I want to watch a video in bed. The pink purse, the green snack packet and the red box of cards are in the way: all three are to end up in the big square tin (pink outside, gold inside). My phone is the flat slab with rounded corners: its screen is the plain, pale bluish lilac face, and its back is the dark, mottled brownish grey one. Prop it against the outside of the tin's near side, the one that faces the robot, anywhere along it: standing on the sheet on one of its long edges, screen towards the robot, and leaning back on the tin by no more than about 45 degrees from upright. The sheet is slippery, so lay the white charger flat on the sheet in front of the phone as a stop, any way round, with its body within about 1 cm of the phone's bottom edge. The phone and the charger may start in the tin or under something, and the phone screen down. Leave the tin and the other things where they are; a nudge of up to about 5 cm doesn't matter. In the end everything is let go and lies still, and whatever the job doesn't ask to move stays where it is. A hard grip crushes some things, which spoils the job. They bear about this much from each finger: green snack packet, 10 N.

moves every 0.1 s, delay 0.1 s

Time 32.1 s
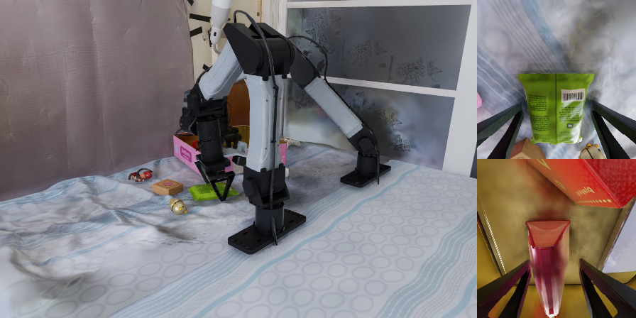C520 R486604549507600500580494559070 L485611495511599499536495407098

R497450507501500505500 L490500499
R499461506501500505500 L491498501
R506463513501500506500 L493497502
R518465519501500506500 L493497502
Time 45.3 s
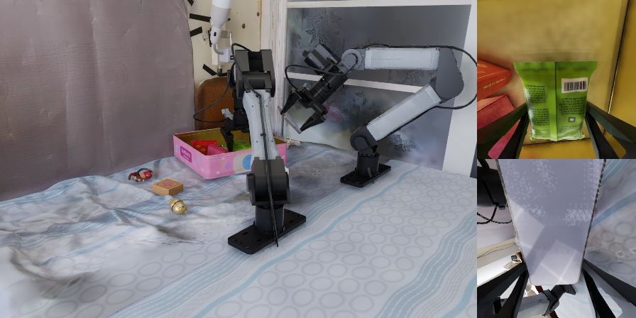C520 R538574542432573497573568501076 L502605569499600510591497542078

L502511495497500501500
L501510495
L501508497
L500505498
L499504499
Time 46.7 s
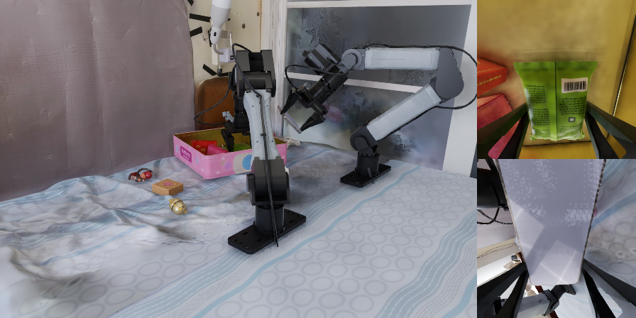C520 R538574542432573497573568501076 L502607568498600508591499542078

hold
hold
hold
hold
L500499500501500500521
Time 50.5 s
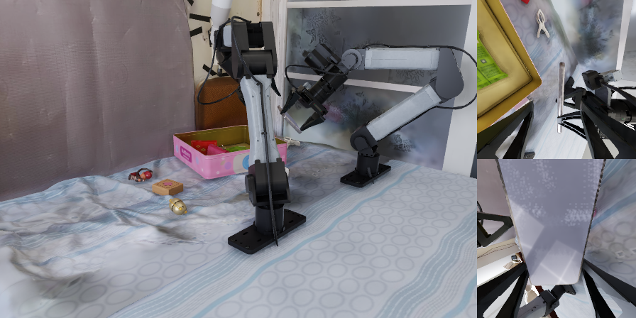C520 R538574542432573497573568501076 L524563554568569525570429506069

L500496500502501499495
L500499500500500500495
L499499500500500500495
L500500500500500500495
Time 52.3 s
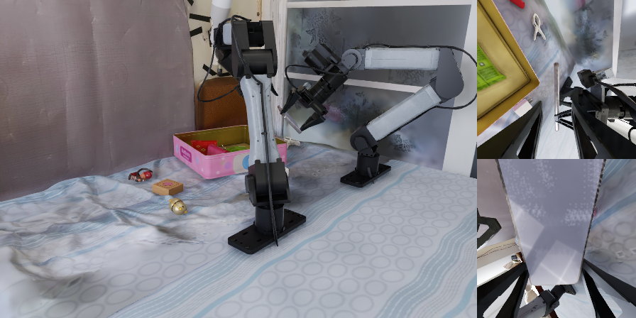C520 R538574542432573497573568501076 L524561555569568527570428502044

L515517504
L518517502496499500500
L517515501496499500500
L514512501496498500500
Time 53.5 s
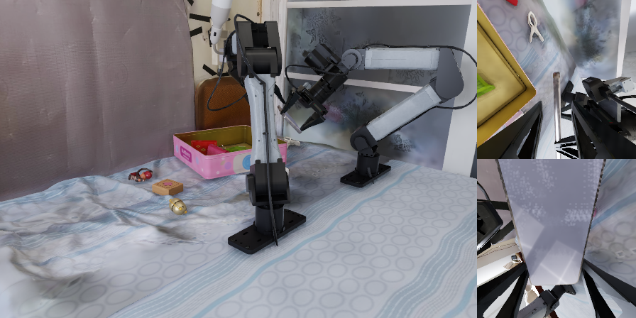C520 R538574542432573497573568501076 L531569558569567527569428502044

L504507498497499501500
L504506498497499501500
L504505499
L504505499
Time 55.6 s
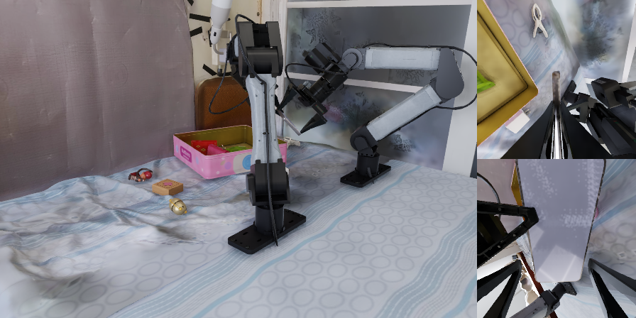C520 R538573543431572497572569502098 L532572557567570526571430506009

R502505500 L502495501
R506500500 L502495501
R511495499 L502495501
R521484502501500498500 L501496501
R526473505503500499500 L501496501
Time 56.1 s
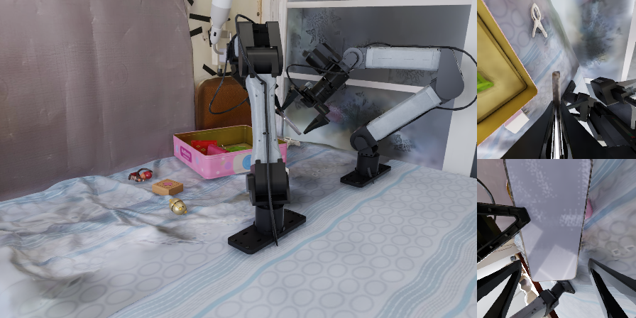C520 R541573543433575497575567500098 L533571557568569526570429506009

R519475505503499500500 L500497501
R520480510505497498500 L500498500502502501492
R526487515505497493500 L499498499503503503492
R523490516506496492500 L499498498503504504492
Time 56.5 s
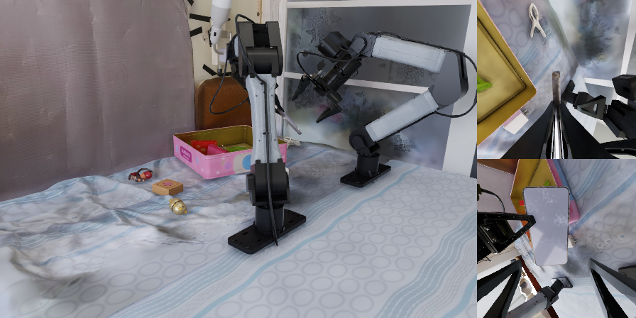C520 R551566546437577503577563497098 L533571557568568526570428504009

R520494520507493491500 L499499496504507506492
R522500525506493489500 L498500494505509509492
R522503527505493488500 L498501495506510510492
R522505529505492487500 L498503493508513513492
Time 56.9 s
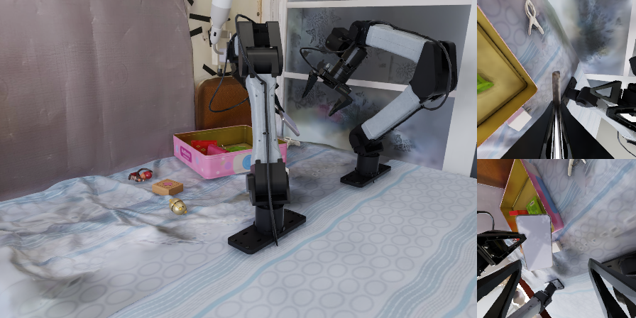C520 R559564554447585507585553497098 L533571555568570523572431498009

R523507530505492486500 L498503491509516515492
R520508525504493488500 L498502492508514513492
R517508519502493489500 L497501492509516514492
R515507515501494491500 L496501491510518515492
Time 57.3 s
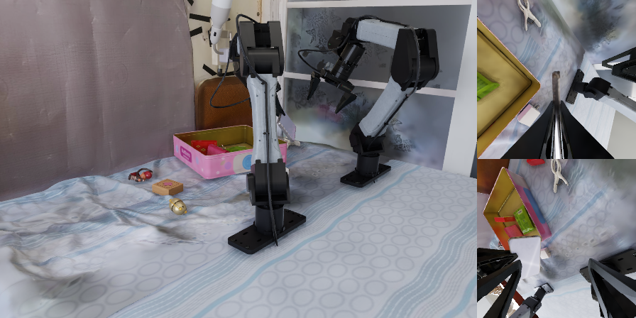C520 R566567564460591506592540502098 L533573552563576517577439482009

R511504510501496494500 L496502489510521517492
R507502505501497496500 L495503488511522517492
R504501501500498498500 L494503488511523517492
R503501500 L494503487510524517492
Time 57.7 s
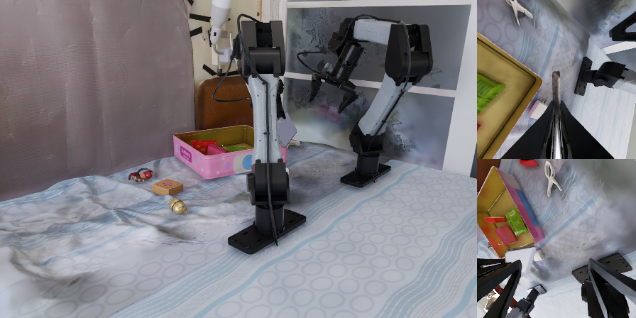C520 R568568566463593506593536505098 L533574549557581511578449464009

R503501500 L494503486509525517492
R503501500 L493503487509525517492
L492504489509525516492
L491505490509526516492
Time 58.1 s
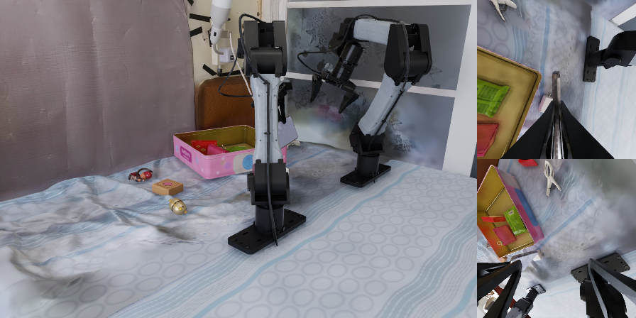C520 R568568566464593505593536505098 L532576545548588503571463440009

L491507491507526515492
L491509492506526515492
L490512496505522513492
L489514500504517511492
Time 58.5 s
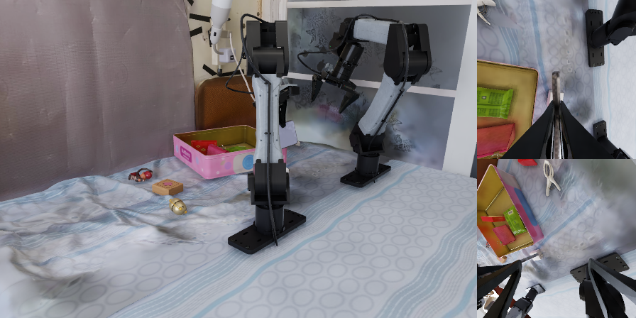C520 R569568566464593505593536506098 L532578542540592498559473424009

L489516501502512509492
L491518501500509508492
L492520501498506507492
L492522501497504507492
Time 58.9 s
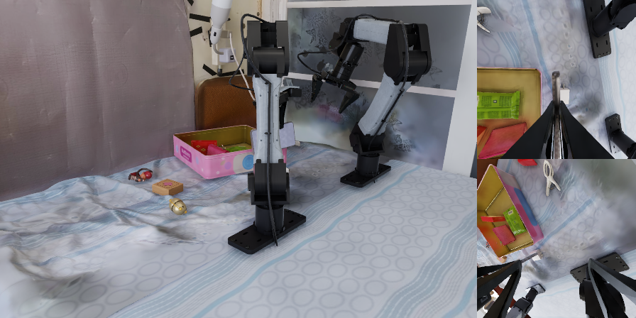C520 R569568566464593505593535505098 L530579543536593499551480416009

L492524501496503506492
L493525500495502506492
L494523498495502505492
L494520497495501505492
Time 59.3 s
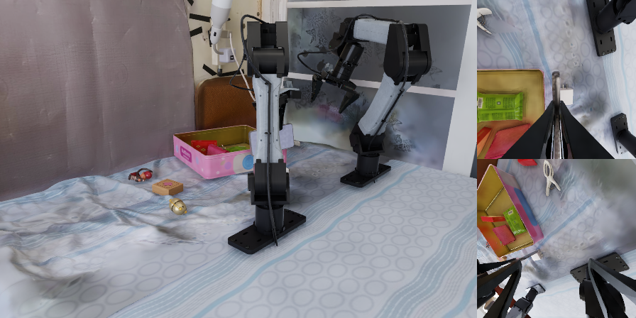C520 R569568566464593505593535505098 L530580545534594499549482415009

L494519495494501505492
L494519495494500505492
L494519495494500505492
L494519495494500505492
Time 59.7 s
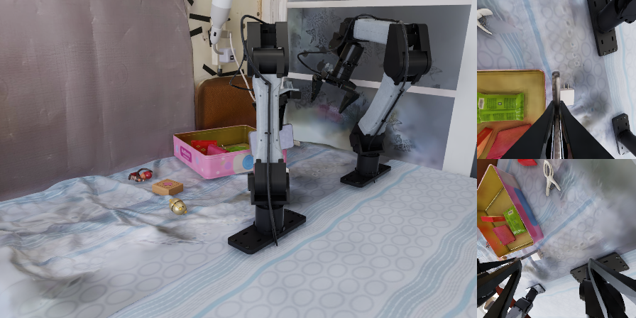C520 R569568566464593505593535505098 L530581545534594499549482414009

L495517495495500504492
L497510497497500503492
L499504499
hold
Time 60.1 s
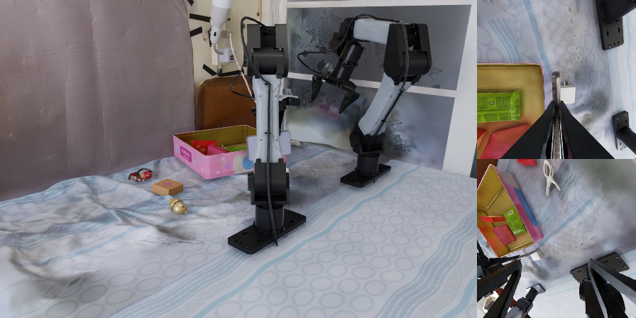C520 R569568566464593505593535505098 L528585544530595495549480415009

hold
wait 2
L500502500
L500505501
L500512502
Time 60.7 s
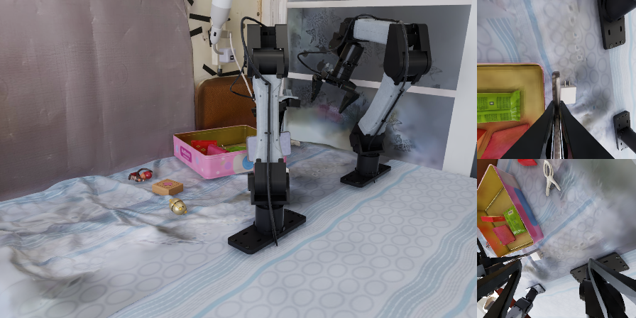C520 R569568566464593505593535505098 L528586544530595495549480415009

L500517502
L500514500
L500513498
L500512499
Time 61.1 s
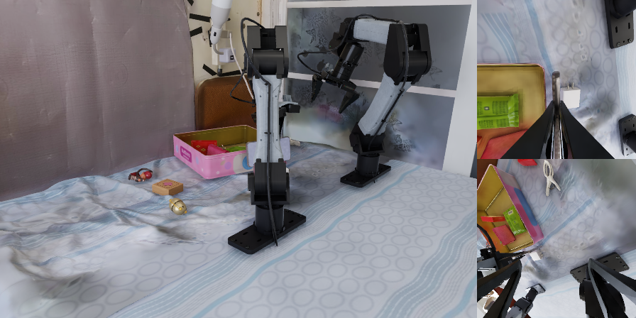C520 R569568566464593505593535505098 L528591544530595495549481415009

L500512499
L500509498
L501507498
L501508499
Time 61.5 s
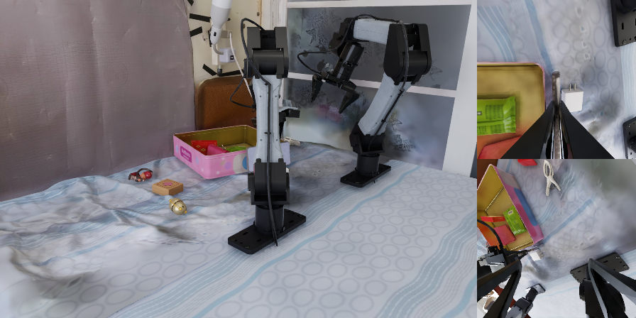C520 R569568566464593505593535505098 L528594544530595495549481415009

L501508498
L501506498
L501506498
L501508497
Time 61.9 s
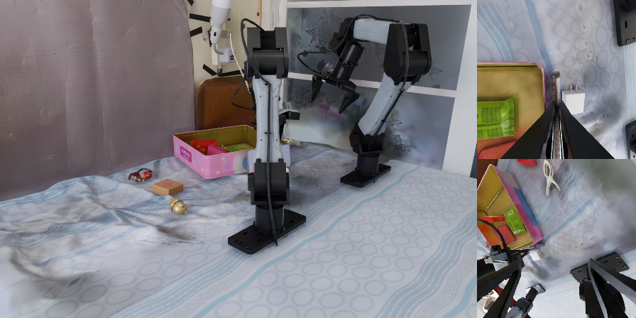C520 R569568566464593505593535505098 L528596544530595496549481415009

L500507497
L500507496
L499507496
L499507496
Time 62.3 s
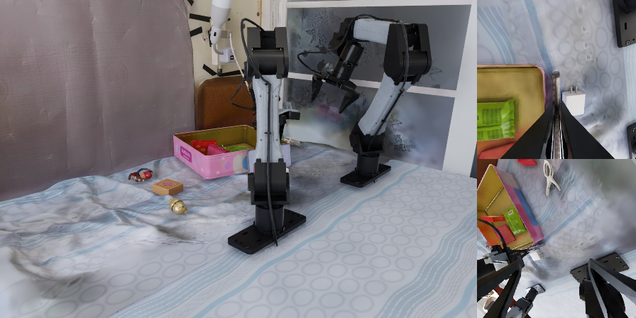C520 R569568566464593505593535505098 L529596544531595497549481415009

L499507496
L499507496
L499507496
L499507496
L499507496
L499507496
L499507496
L499507496
L499507496
L499505496
L500503495
L500501495
L500500494
L500500495
L500500495
L500500495
L500500495
L500500495
L500500496
L500500496
L500500497
L500500497
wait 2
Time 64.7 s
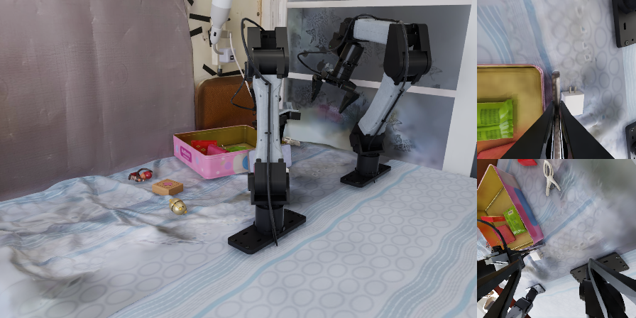C520 R569568566464593505593535505098 L529596544531595496549481415009

hold
hold
L499500498
L500500497
L500500498
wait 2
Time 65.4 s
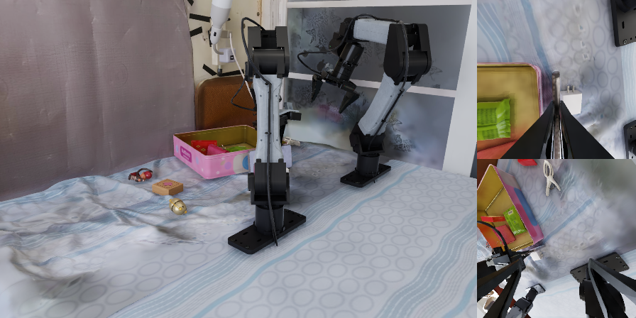C520 R569568566464593505593535505098 L529596543530595496549480415009

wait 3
L500500501500500500515
L500500501500500500515
L500500501500500499511
L502498504
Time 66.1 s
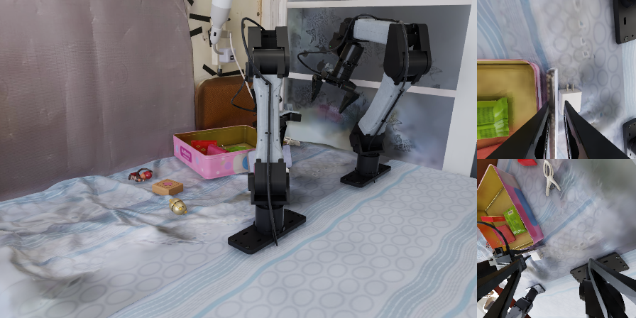C520 R569568566464593505593535505098 L529596542529596494549480415023

L502498504
L502498504
L501497504
L501495505
L500492506
L499488508
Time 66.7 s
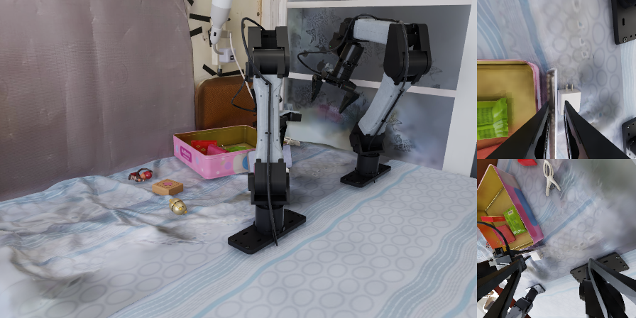C520 R569568566464593505593535505098 L529596542529595494549479415023

L499485509
L498483510
L499475508
L499468506
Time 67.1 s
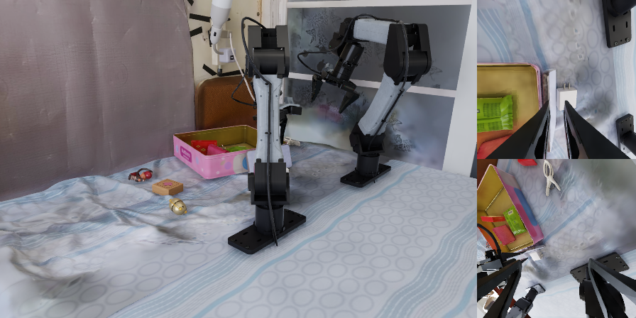C520 R569568566464593505593535505098 L529589542530595493549478415023

L501459503504501500500
L503453501505501500500
L503458501505500500523
L502464502506500500523
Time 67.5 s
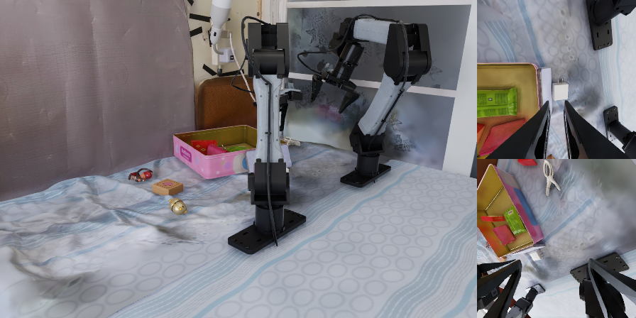C520 R569568566464593505593535505098 L529578541530595492549478416029

L502476502505500500526
L502484502505500500515
L502488502504500500507
L502489502504500500500
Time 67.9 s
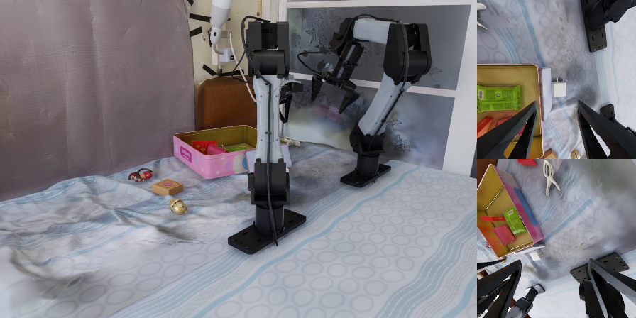C520 R569568566464593505593535505098 L529574541530595493549479415059

L502489502504500500500
L502489502504500500500
L502490502504500500500
L501491501503500500500
L500494500
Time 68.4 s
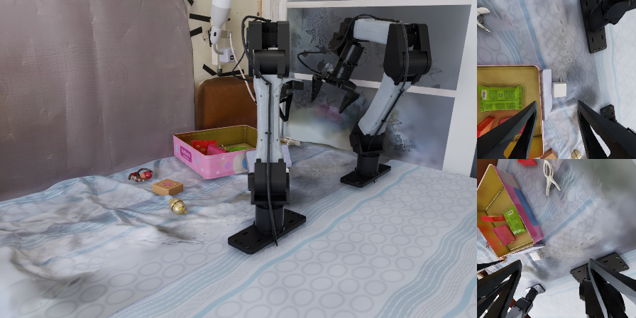C520 R569568566464593505593535505098 L530572542530595495549480415059

L500497500
hold
hold
hold
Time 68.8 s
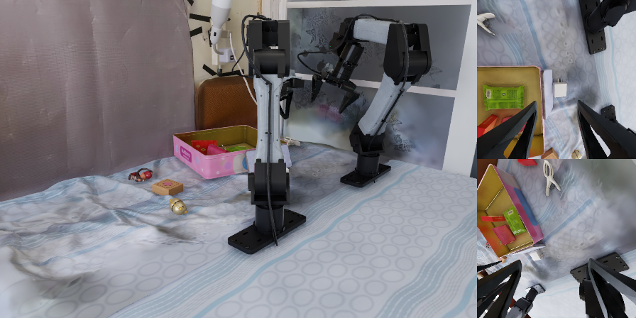C520 R569568566464593505593535505098 L530571542530595497549482415059

hold
hold
hold
hold
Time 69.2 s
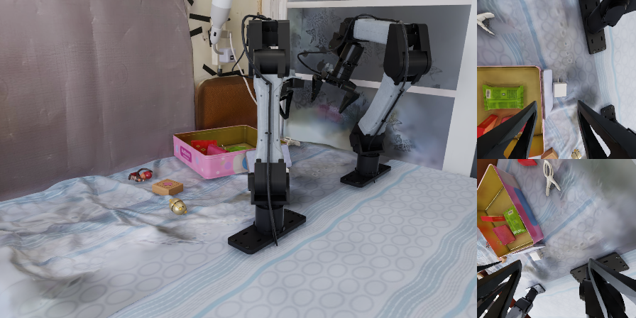C520 R569568566464593505593535505098 L530571542530595497549482415059

hold
hold
hold
hold
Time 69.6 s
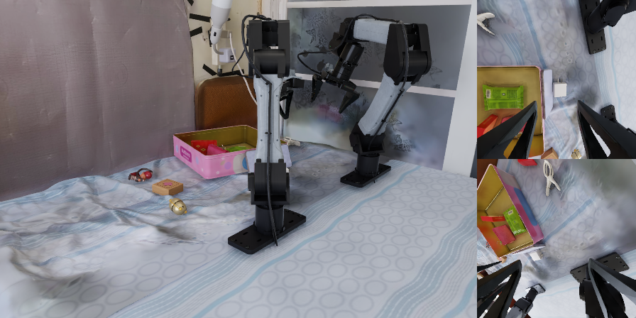C520 R569568566464593505593535505098 L530571542530595497549482415059

hold
hold
hold
hold
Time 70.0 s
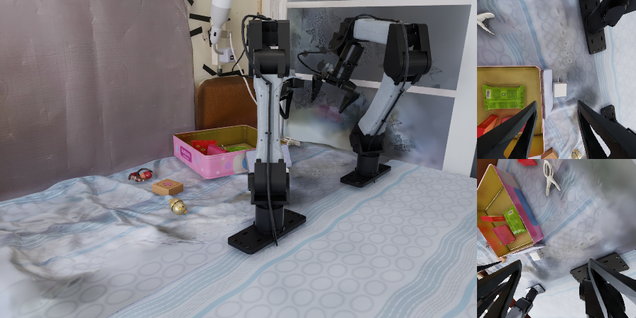C520 R569568566464593505593535505098 L530571542530595497549482415059

done
